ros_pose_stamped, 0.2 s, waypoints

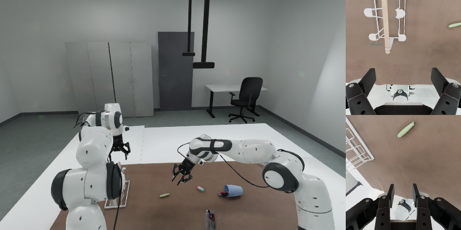R 484 95 182, -23 59 -77, -38 -78 -49, 36. L 513 436 337, -15 -3 -99, 5 -100 3, 88. Camera -411 180 976, 93 -7 -36, -7 -100 0
right_pose: {position: {x: 0.4845, y: 0.0954, z: 0.1817}, orientation: {x: -0.930, y: 0.149, z: 0.168, w: 0.292}}
right_gripper: {position: 0.0362}
left_pose: {position: {x: 0.5133, y: 0.4358, z: 0.3369}, orientation: {x: 0.997, y: 0.025, z: -0.076, w: 0.016}}
left_gripper: {position: 0.0879}

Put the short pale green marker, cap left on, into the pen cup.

right_pose: {position: {x: 0.5182, y: 0.1217, z: 0.1487}, orientation: {x: -0.913, y: 0.258, z: 0.187, w: 0.256}}
left_gripper: {position: 0.0880}
